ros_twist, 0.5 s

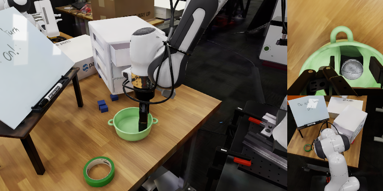R 495 154 62, -1 0 -100, -44 90 0, 56. Camera 189 676 599, 42 -70 -57, -86 -51 0

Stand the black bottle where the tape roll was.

twist: {linear: {x: -0.003, y: 0.000, z: 0.000}, angular: {x: 0.00, y: 0.01, z: 0.00}}
gripper: {position: 0.016}
